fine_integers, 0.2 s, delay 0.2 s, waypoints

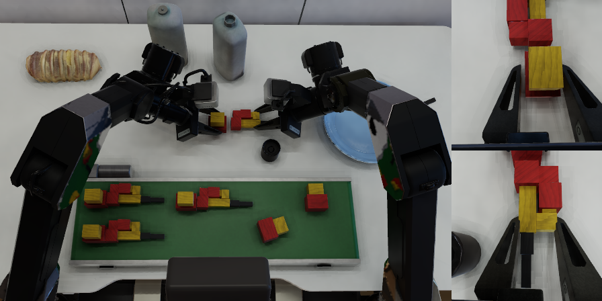R 390 -85 21, 1 77 -63, 100 0 0, 31. L 380 7 21, 1 -76 -65, -100 0 -1, 37. Camera 1 2 865, 35 -2 -94, 0 -100 2
39012,-8531,2089,-16971,-16940,-8088,3129,38002,745,2092,17057,-17061,7978,3731

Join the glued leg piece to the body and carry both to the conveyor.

38965,-8508,2059,-16985,-16930,-7996,0,38035,702,2082,17013,-17048,7877,0
